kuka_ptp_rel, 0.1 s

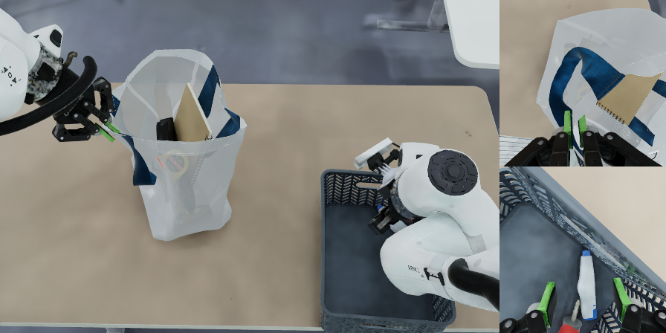R joints 14 -14 -1 -156 -14 162 -15, 466 -303 63, 37 3 -93, 62 -76 22, 62. L joints -4 -8 -4 -120 -29 120 -39, 535 230 228, 9 -43 -90, 66 -65 38, 7. Camera -97 -26 1045, 56 0 -83, 0 -100 0

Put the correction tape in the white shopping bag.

R: PTP_REL {A1 -0.22, A2 0.78, A3 -0.05, A4 -0.05, A5 -0.38, A6 0.81, A7 0.04}
R: GRIP(27.7)
L: GRIP(0.0)
